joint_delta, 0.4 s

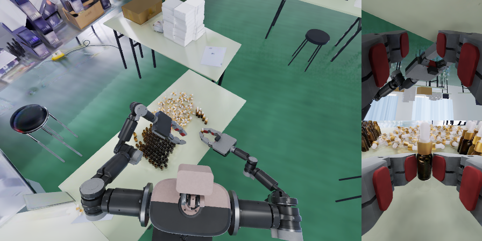R joints -82 73 -135 68 -47 17 -120, 575 -83 44, 58 75 -32, 78 -62 -2, 23. L joints -146 -104 106 -61 -48 98 -127, 459 46 144, -7 -69 -72, 100 -6 -4, 51. Camera -89 38 1300, 51 3 -86, 8 -100 1

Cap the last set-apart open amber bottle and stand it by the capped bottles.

R473590580507484373472499 L500500501500501499501499
